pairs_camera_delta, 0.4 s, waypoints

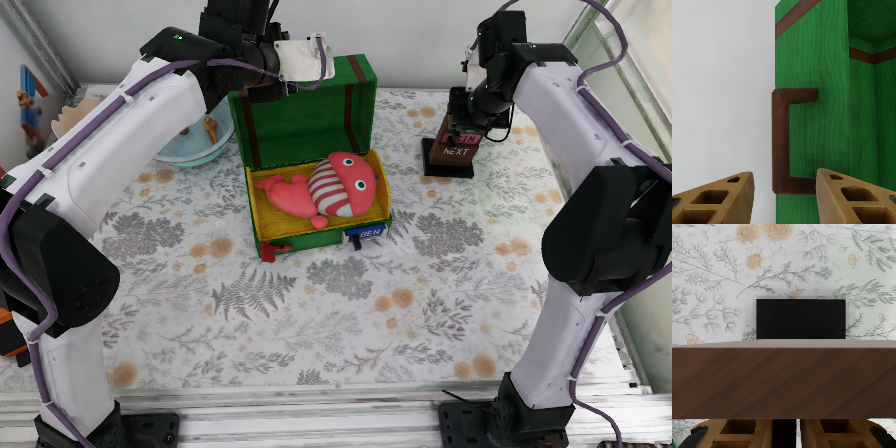R 241 -194 742, -3 4 100, 100 6 3, 12. L -78 -259 629, 30 -36 88, 11 93 35, 31. Camera 702, 6 -48 -88

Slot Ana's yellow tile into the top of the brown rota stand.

R: position x=-2 y=+4 z=-2 rotation rx=-0.6 ry=-0.3 rz=-0.4 grip=+18 | L: position x=+9 y=-16 z=+17 rotation rx=+1.3 ry=+1.2 rz=+0.5 grip=-1
